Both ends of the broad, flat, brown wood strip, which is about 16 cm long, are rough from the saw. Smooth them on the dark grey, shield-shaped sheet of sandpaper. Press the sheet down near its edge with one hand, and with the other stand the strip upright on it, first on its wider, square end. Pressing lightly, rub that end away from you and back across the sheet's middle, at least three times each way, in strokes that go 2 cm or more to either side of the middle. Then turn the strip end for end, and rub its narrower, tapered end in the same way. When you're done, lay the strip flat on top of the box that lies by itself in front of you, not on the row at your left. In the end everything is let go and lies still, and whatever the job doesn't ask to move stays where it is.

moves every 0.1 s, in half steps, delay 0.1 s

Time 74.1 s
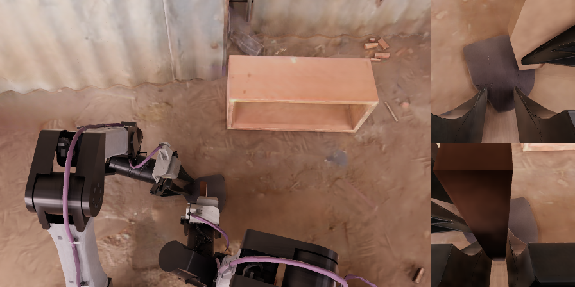C564 R495706314505516599600501495013 L489711321594530482481501402031

R502512464496492500490 L467572452486514535500
R502512468496492500490 L469572452488514535500
R500510474496492500490 L469572452488514535500
R499510476496492500490 L469572452486514535500
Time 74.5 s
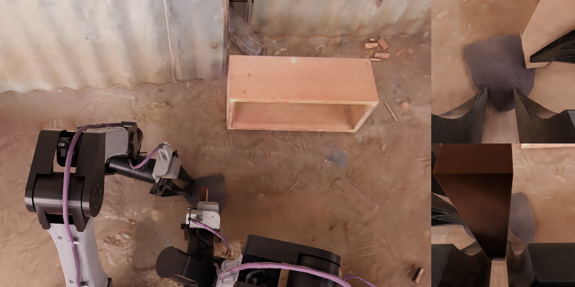C564 R495706312506515599600501494013 L489711321594530482481501402031

R499510478496490498490 L467572452486514535500
R499510478496490498490 L467572452486514535500
R499512478496490496490 L469572454488514535500
R499512482496492496490 L469572452488514535500
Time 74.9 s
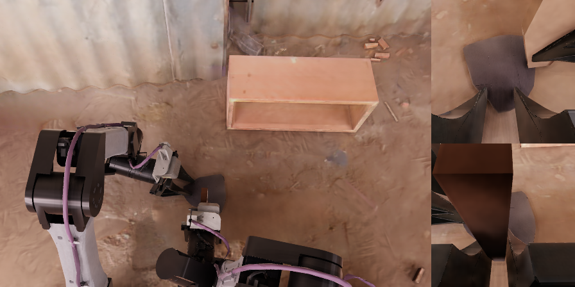C564 R495706312505515599600501494013 L489711321594530482481501402031

R501512484496492496490 L469572452488514535500
R499510484496492498490 L469572452486514535500
R501510484496492498490 L467572452486514535500
R501510486496492498490 L467572452486514535500
